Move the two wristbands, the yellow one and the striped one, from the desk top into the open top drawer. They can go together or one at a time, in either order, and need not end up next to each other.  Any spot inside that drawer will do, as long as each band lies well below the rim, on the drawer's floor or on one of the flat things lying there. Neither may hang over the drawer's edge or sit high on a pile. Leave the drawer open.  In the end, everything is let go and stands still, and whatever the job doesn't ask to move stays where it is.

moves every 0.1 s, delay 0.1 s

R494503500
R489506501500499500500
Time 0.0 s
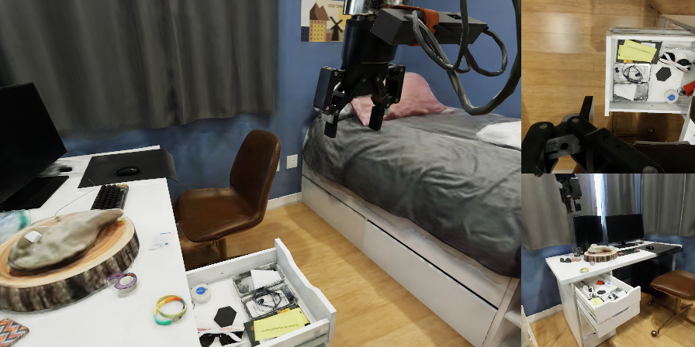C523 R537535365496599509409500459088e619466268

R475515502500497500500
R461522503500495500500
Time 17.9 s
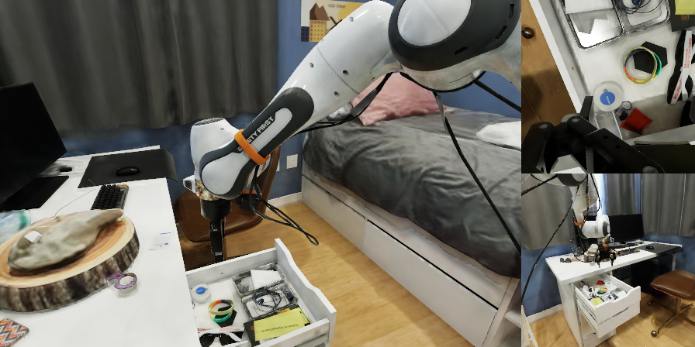C523 R471623403500600500509500400088e562498355

done
